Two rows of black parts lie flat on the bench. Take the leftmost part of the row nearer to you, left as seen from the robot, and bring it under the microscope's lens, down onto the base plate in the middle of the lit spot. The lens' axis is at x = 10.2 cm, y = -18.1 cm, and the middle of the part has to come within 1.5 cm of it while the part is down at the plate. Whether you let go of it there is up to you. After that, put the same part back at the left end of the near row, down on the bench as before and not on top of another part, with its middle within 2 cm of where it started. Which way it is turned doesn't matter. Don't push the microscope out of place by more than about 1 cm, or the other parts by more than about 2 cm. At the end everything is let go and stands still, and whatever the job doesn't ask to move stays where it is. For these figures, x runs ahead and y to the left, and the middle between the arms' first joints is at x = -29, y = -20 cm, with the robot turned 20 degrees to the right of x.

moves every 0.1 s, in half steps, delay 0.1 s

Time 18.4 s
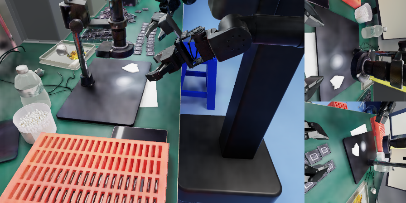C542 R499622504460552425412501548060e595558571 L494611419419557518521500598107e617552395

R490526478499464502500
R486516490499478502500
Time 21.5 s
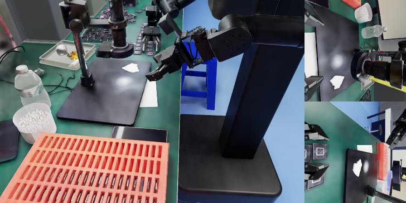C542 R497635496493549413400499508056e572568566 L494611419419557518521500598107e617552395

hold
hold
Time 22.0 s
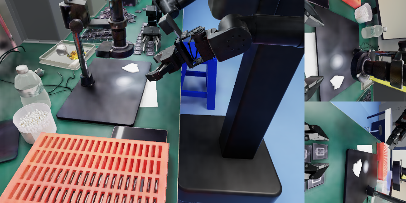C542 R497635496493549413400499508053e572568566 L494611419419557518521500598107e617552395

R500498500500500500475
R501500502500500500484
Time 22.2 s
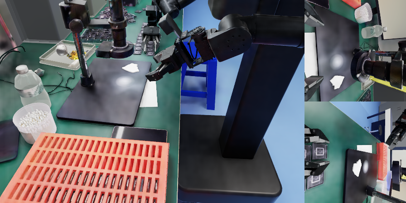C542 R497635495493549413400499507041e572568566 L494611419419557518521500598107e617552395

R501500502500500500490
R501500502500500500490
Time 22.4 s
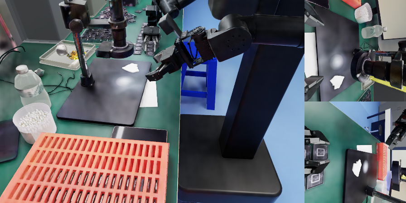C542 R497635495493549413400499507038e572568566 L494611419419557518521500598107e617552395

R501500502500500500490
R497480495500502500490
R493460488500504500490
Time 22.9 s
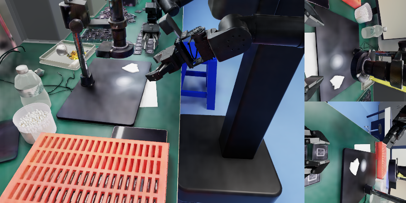C542 R496631494491550414401500510038e574567567 L494611419419557518521500598107e617552395

R474466430498512501490
R483476449498508501490
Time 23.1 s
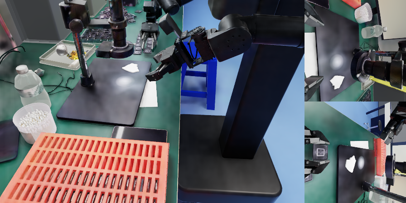C542 R493628489488551415401500515038e574568566 L494611419419557518521500598107e617552395

R481484449498506501490
R474492438500510500490
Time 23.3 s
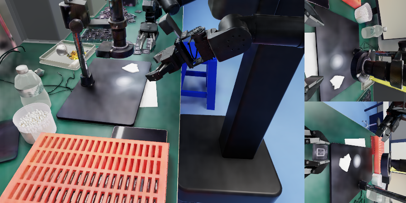C542 R492627484485551415402500517038e574570563 L494611419419557518521500598107e617552395

R470484423498510501490
R480484446497506503490
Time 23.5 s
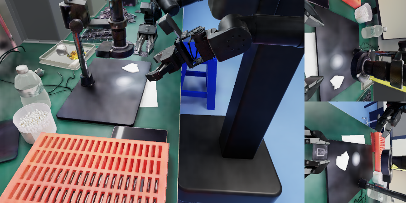C542 R489627478482551416402500521038e573572560 L494611419419557518521500598107e617552395

R478488448498508501490
R472494438498510499490
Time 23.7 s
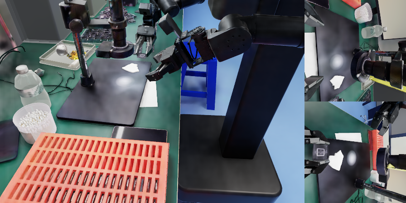C542 R487626473479551416403500524038e572574556 L494611419419557518521500598107e617552395

R469490420498510501490
R478492448498508501490
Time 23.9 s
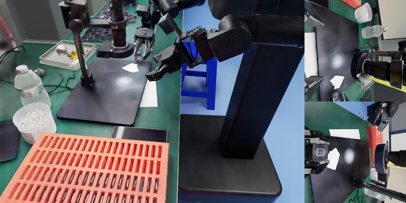C542 R485626467476551417404500528038e571575552 L494611419419557518521500598107e617552395

R478494448498508501490
R472500440500510500490
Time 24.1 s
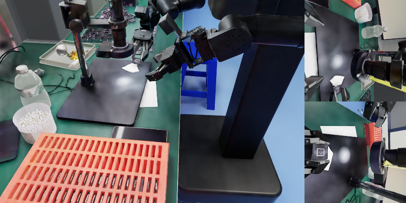C542 R482625462473550418405500531038e570577547 L494611419419557518521500598107e617552395

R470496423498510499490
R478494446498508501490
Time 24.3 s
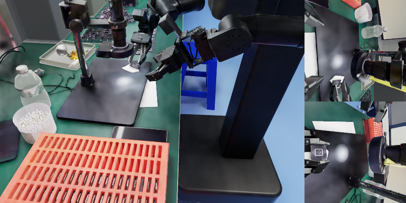C542 R480626456470551419406500535033e568578543 L494611419419557518521500598107e617552395

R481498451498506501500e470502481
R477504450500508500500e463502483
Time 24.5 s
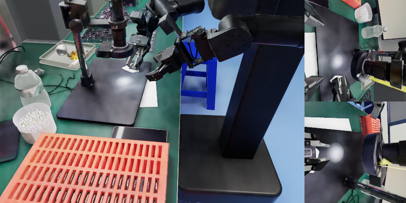C542 R478626451467550420407500538027e566579539 L494611419419557518521500598107e617552395

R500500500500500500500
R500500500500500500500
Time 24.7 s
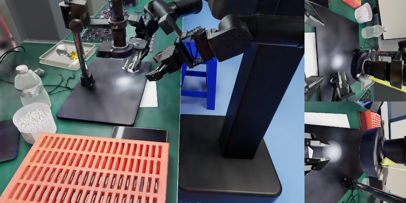C542 R476627448466550420408500540027e564579539 L494611419419557518521500598107e617552395

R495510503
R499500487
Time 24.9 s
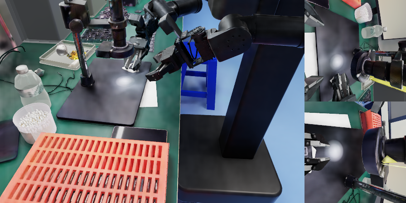C542 R477628449466551421408500540027e564578539 L494611419419557518521500598107e617552395

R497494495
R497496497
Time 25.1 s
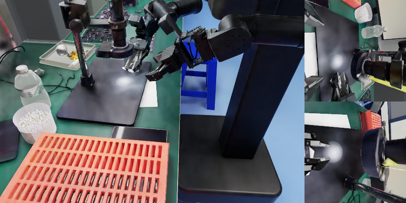C542 R477628448466551421408501540027e564579539 L494611419419557518521500598107e617552395

R497496497
R503490511499496502520
R508488523499494502520
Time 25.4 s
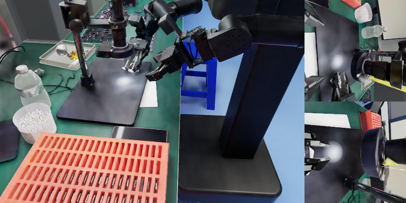C542 R477627448466551421408500540030e564579539 L494611419419557518521500598107e617552395

R508492529499494502514
R507496519e496494530
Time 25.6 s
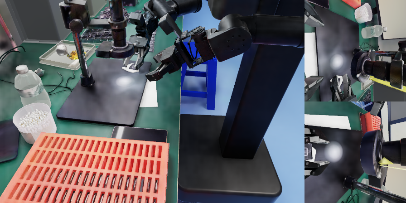C542 R477626451467550420407500538045e564578541 L494611419419557518521500598107e617552395

R508500515500496500510e492494527
R506502514500494500510
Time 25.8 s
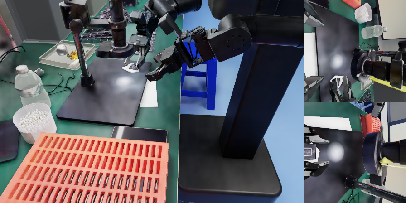C542 R478626452468550420407500537048e564578544 L494611419419557518521500598107e617552395

R504500514500496500507
R504502514
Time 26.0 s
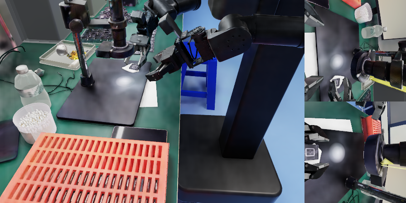C542 R479626453470550419406500535055e563577546 L494611419419557518521500598107e617552395

R506502516499496502500
R506502514
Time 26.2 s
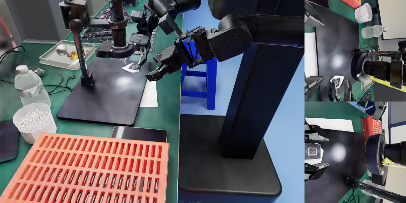C542 R479626455470550419406499534056e563577547 L494611419419557518521500598107e617552395

R506504514
R504504507
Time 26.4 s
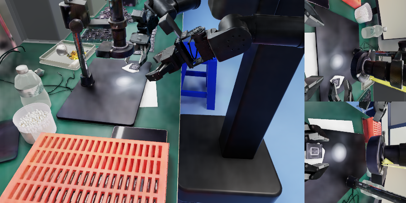C542 R479626456471550418406499533056e564576548 L494611419419557518521500598107e617552395

R503502503
hold
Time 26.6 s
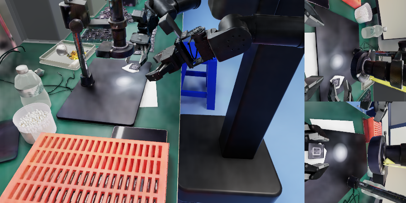C542 R480626457471550418406499533056e564576548 L494611419419557518521500598107e617552395

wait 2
R503506503498498499492
R503510503500498500492
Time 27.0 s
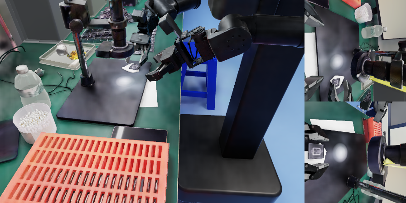C542 R480626457471549418406499533055e564576548 L494611419419557518521500598107e617552395

R501512504501500498495
R499508502
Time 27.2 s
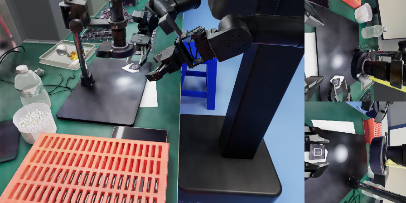C542 R480627457472549418405500532049e564576549 L494611419419557518521500598107e617552395

R500508500
R501506498
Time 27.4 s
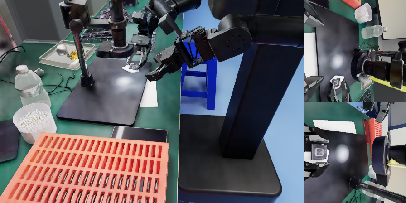C542 R480628457472550418405500532049e564576549 L494611419419557518521500598107e617552395

R499506498
R499506498
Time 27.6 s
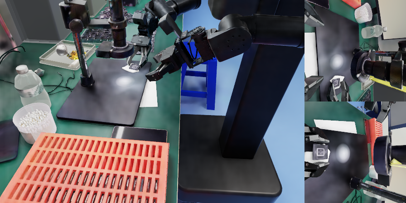C542 R480629458472550418405500532049e564576549 L494611419419557518521500598107e617552395

R499506498
R499506498
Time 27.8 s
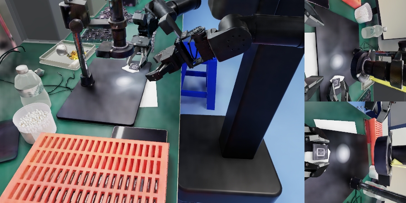C542 R480629457472549418405500532049e564576548 L494611419419557518521500598107e617552395

R500500500
hold
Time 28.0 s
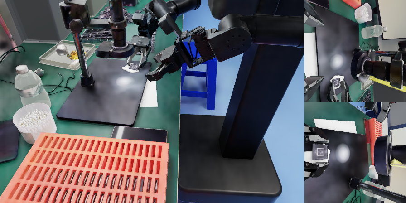C542 R480630457472549417405500532049e564576548 L494611419419557518521500598107e617552395

hold
hold
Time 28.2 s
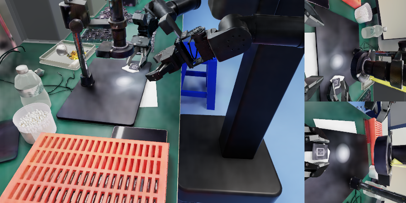C542 R480629457472549418405500532049e564576548 L494611419419557518521500598107e617552395

hold
R500500500500500500494
R500498500500500500494
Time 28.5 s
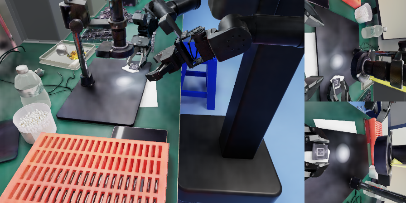C542 R480629457472549418405500532048e564576548 L494611419419557518521500598107e617552395

R500500500500500500480
R500500500500500500483
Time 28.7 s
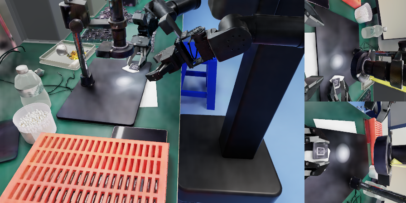C542 R480629457472549418405500532042e564576548 L494611419419557518521500598107e617552395

R500500500500500500488
R500500500500500500490
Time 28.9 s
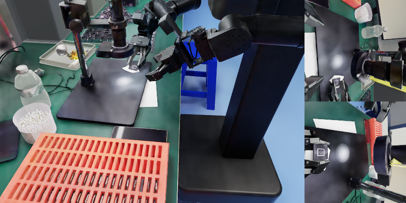C542 R480629457472549418405500532038e564576548 L494611419419557518521500598107e617552395

R500500500500500500490
R500500500500500500490
R496488491
R493476481500504500490
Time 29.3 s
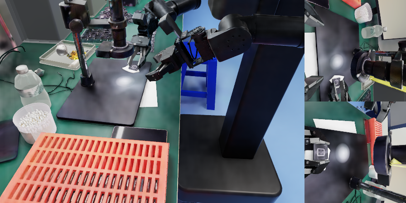C542 R480629457472549418405500532038e564576548 L494611419419557518521500598107e617552395

R481476457499508502490
R475482436498508501490
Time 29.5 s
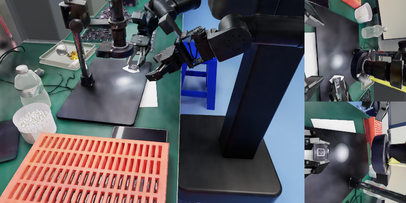C542 R479628456470550419406500535038e563577547 L494611419419557518521500598107e617552395

R479488442498506501490
R478494452499506502490
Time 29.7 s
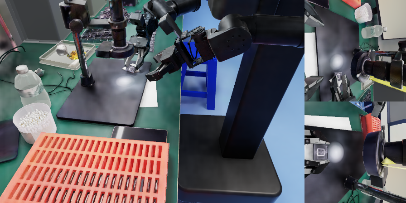C542 R477627450468550419407500537038e562578542 L494611419419557518521500598107e617552395

R481500457500506500490e469500479
R483498458500504500490e467498486
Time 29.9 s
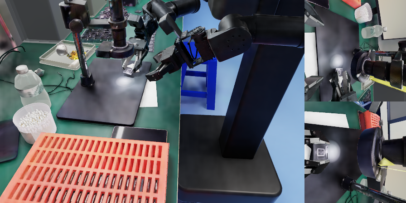C542 R475627445466550420408500540038e560578539 L494611419419557518521500598107e617552395

R484500468501502502490
R487498473
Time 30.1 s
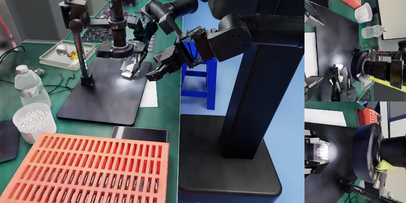C542 R474627442464550421409500541038e558578538 L494611419419557518521500598107e617552395

R493498481498502499490
R491498487e480496503
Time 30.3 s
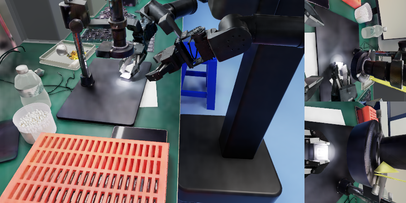C542 R473628440464550421409500541038e556578536 L494611419419557518521500598107e617552395

R491502487e475496507
R490506491
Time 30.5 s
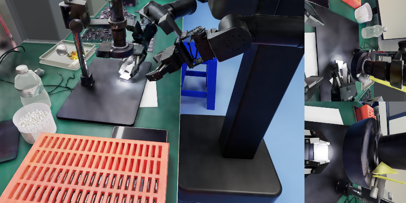C542 R473628438464550421409501542038e555578536 L494611419419557518521500598107e617552395

R493506490501502502490
R493506488
